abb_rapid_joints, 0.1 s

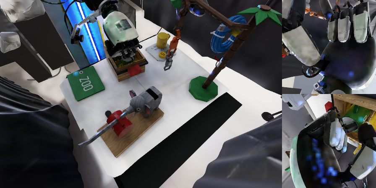R joints -22 -88 38 -79 -83 39, 328 1 67, -9 23 -97, -99 3 10, 2, tips 16 85 74, 15 57 77, 15 73 13, 34 72 4, 50 73 -9. L joints 59 -40 50 1 -79 94, 451 211 217, 48 -47 -74, 43 -61 66, 32, tips 35 -104 68, 35 -45 70, 19 -73 9, 32 -72 -5, 47 -70 -19. Camera 668 -182 402, -41 33 -85, 60 80 2
T_ROB_R: MoveAbsJ [-21.8,-87.7,38.2,-79.2,-83.1,38.7], vmax, fine, tool0;
T_ROB_R: g_MoveTo 2.3;
T_ROB_R: Set_thumb [16.2,85.2,73.6];
T_ROB_R: Set_index [15.3,56.7,76.9];
T_ROB_R: Set_middle [14.9,73.2,12.6];
T_ROB_R: Set_ring [34.2,71.8,3.7];
T_ROB_R: Set_little [50.2,73.3,-8.9];
T_ROB_L: MoveAbsJ [58.7,-40.3,49.8,0.8,-78.9,93.8], vmax, fine, tool0;
T_ROB_L: g_MoveTo 31.8;
T_ROB_L: Set_thumb [35.4,-104.1,67.5];
T_ROB_L: Set_index [34.5,-45.0,69.7];
T_ROB_L: Set_middle [18.7,-72.6,9.3];
T_ROB_L: Set_ring [31.6,-71.6,-4.7];
T_ROB_L: Set_little [46.7,-70.3,-18.6];

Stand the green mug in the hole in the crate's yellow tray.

T_ROB_R: MoveAbsJ [-22.3,-87.1,38.0,-79.5,-82.6,38.9], vmax, fine, tool0;
T_ROB_R: g_MoveTo 0.0;
T_ROB_R: Set_thumb [16.3,85.4,73.7];
T_ROB_R: Set_index [15.4,56.6,76.9];
T_ROB_L: g_MoveTo 36.8;
T_ROB_L: Set_thumb [35.5,-103.7,67.5];
T_ROB_L: Set_index [34.5,-45.3,69.6];
